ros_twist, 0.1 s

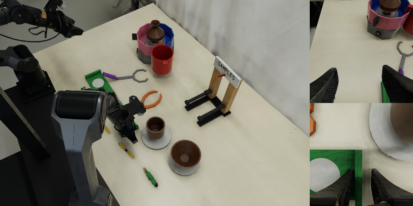R 215 -77 20, 24 -2 -97, 1 -100 2, 25. L 212 323 215, 74 9 -67, 11 -99 -1, 60. Camera 48 -518 870, 30 48 -82, 85 -52 1

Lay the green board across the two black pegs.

right_twist: {linear: {x: -0.004, y: -0.001, z: 0.000}, angular: {x: 0.00, y: 0.00, z: 0.00}}
right_gripper: {position: 0.000}
left_twist: {linear: {x: 0.000, y: 0.000, z: 0.000}, angular: {x: 0.00, y: 0.00, z: 0.00}}
left_gripper: {position: 0.060}
